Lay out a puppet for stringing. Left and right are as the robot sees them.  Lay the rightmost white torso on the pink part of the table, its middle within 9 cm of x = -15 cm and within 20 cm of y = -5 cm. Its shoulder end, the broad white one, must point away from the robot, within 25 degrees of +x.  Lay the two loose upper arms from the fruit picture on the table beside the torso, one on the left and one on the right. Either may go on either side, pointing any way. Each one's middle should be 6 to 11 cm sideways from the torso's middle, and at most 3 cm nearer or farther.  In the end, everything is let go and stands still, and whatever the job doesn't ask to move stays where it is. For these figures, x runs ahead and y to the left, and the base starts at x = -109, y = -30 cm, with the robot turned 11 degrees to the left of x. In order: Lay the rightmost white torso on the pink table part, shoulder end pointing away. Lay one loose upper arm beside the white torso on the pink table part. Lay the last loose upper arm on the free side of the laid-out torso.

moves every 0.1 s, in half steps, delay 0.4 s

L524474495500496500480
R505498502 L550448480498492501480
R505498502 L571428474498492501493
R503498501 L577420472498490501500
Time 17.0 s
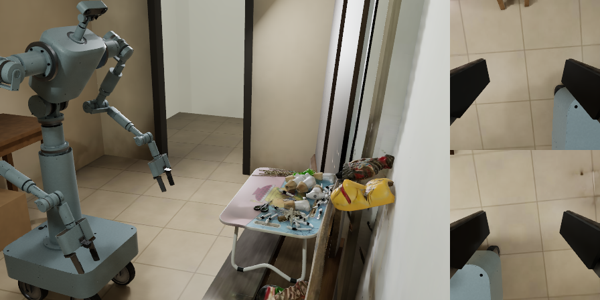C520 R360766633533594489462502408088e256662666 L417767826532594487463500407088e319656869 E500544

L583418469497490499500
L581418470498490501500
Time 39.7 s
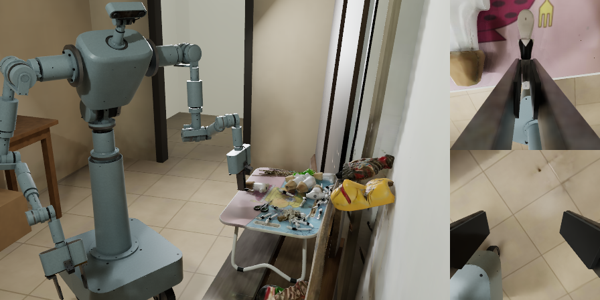C520 R358765590524594475424502435088e281662668 L518704689510599497453502412009e474663761 E500544

L501524498
L500528500
L500526500
L500518500
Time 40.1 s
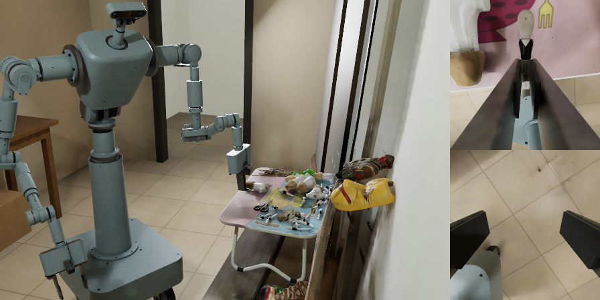C520 R358765590524594475424502435088e281662668 L518704689510599496453501412009e474663762 E500544

L500514500
L500508500500500500523
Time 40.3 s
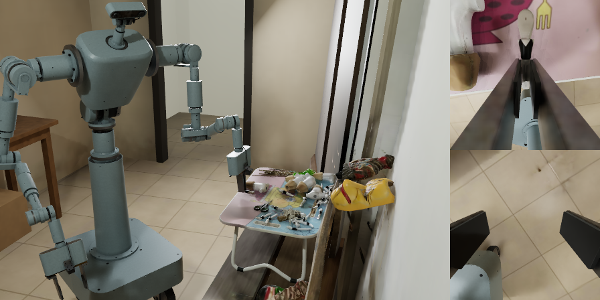C520 R358765590524594475424502435088e281662668 L518707688510599496453501412009e473664762 E500544

L499502502500500500523
L500500503500500500513
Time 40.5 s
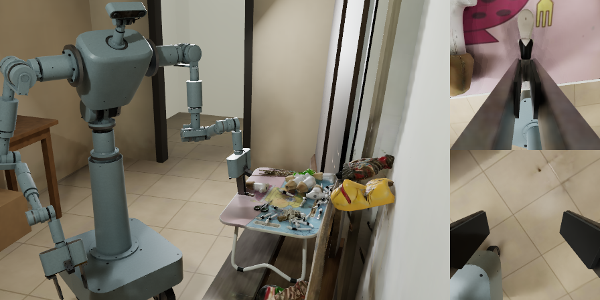C520 R358765590524594475424502435088e281662668 L518709688510599496453501412009e473664763 E500544

hold
hold
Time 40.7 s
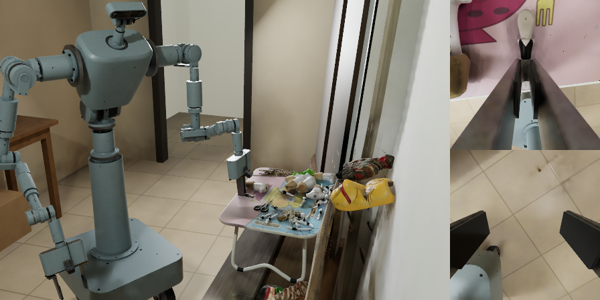C520 R358765590524594475424502435088e281662668 L518710688509599496453501412018e472664763 E500544

hold
L503466500
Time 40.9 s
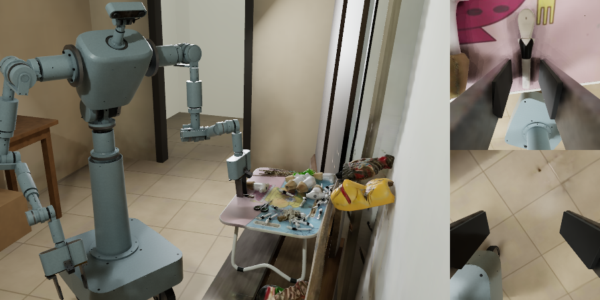C520 R358765590524594475424502435088e281662668 L518711688509599496453501412031e472664763 E500544

L508432499
L530422497
L547426498
L531456498
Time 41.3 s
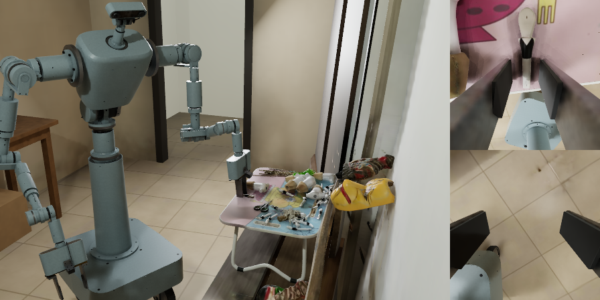C520 R358765590524594475424502435088e281662668 L517709689509600497453501412031e473663762 E500544

L510486498
hold
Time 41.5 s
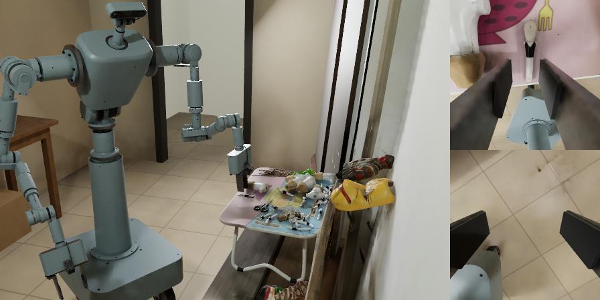C520 R358765590524594475424502435088e281662668 L519702688509600496453501412031e475663760 E500544

hold
L518506497500504500500e513496501
